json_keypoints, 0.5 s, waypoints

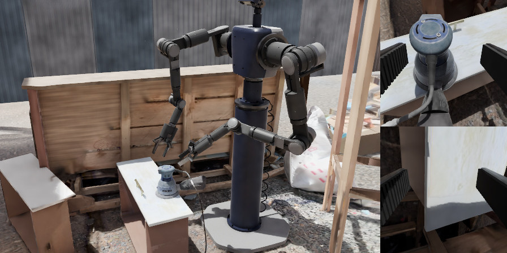R 464 -264 451, 47 6 -88, 87 13 47, 68. L 444 66 554, 74 -29 -61, -35 -94 1, 74. Camera 966 1602 1333, -33 -88 -34, -94 35 0
{"right": {"points": [408.0, -270.7, 557.1, 425.6, -269.2, 430.5, 502.6, -258.2, 472.0]}, "left": {"points": [354.7, 99.9, 626.9, 427.2, 21.6, 554.7, 460.3, 109.4, 553.7]}}

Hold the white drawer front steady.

{"right": {"points": [428.7, -272.9, 489.9, 447.9, -270.1, 364.4, 521.0, -261.1, 403.4]}, "left": {"points": [403.5, 141.6, 584.1, 449.2, 45.7, 511.3, 507.5, 119.2, 511.5]}}
